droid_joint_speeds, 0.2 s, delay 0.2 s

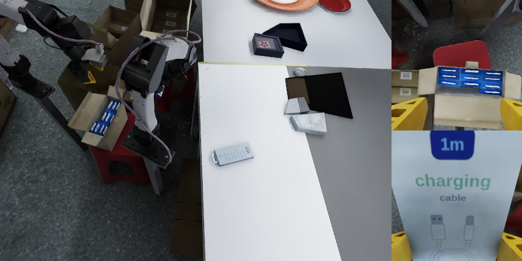R joints 1 95 62 -72 -43 -112, 228 -191 119, -21 68 -70, 95 30 1, 66. L joints -70 84 69 -49 4 2, 112 -23 170, 9 -43 -90, -96 -29 4, 62. Camera -275 -604 865, 46 17 -87, 47 -88 7

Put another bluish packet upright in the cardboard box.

[0.00, 0.02, 0.01, -0.02, 0.00, -0.02, 0.35, 0.16, 0.28, 0.26, 0.30, 0.11, 0.05, 0.28]
